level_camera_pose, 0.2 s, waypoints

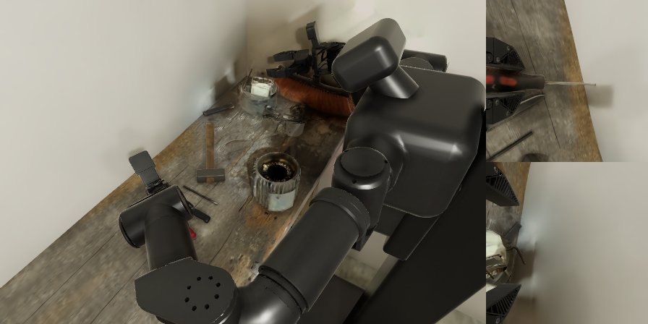R 82 601 1069, -92 28 27, 29 1 96, 103. L -264 742 555, -37 74 56, 81 -3 59, 33. Camera 816, -1 72 69, 100 1 0
R521650517408528527529501596103 L434686389463574556581497559033

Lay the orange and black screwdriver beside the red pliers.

L437688372457580543569497573000
